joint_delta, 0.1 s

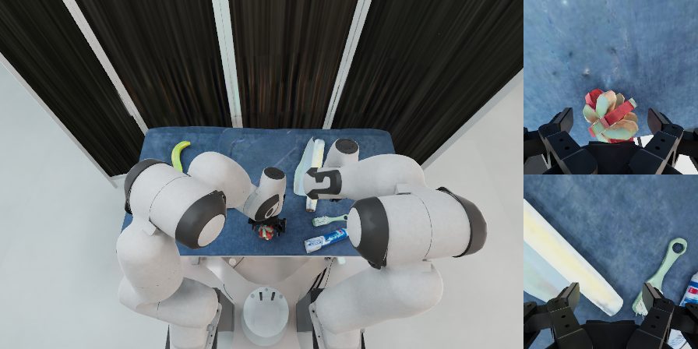R joints 22 0 -21 -154 -1 154 12, 418 -242 106, 2 0 -100, -82 -57 -1, 70. L joints -15 15 -23 -148 -2 146 -67, 275 -3 34, -28 7 -96, -25 -97 0, 85. Camera -83 8 1139, 49 1 -87, 1 -100 0

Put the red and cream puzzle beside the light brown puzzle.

R502518502518522485484500 L500500500500500500500501
